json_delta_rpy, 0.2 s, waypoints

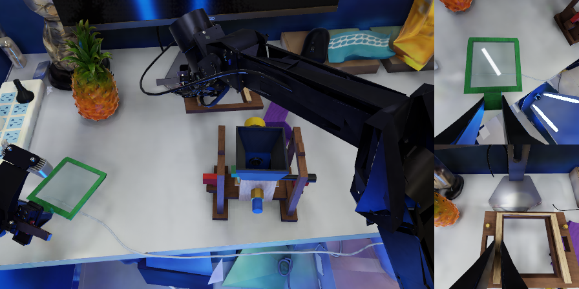R 579 -103 128, 66 3 -75, -8 -99 -10, 10. L 391 212 85, 40 -34 -85, -64 -77 1, 26. Camera 71 -12 607, 59 -15 -80, -25 -97 0

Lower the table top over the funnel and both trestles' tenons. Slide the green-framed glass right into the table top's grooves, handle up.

{"right": {"position": {"x": -10.7, "y": 0.4, "z": 22.9}, "rotation": {"roll": 2.5, "pitch": 0.5, "yaw": 4.0}, "grip": 0.00}, "left": {"position": {"x": -16.9, "y": -27.2, "z": 12.6}, "rotation": {"roll": 1.0, "pitch": -0.1, "yaw": 2.8}, "grip": 0.00}}
